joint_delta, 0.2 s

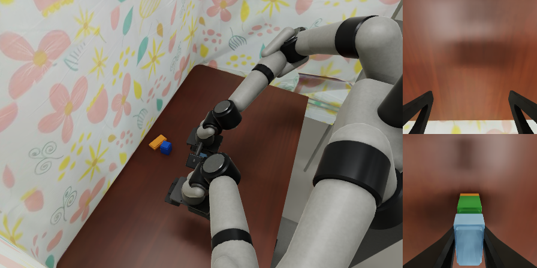R joints -48 29 -76 -109 -14 67 -59, 373 -31 78, 0 0 -100, 100 7 0, 31. L joints -55 73 -75 -141 -6 59 -58, 302 189 170, -1 1 -100, -100 -2 1, 89. Camera 155 460 930, 25 -53 -81, -91 -43 0

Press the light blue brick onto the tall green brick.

R502496498504498497501481
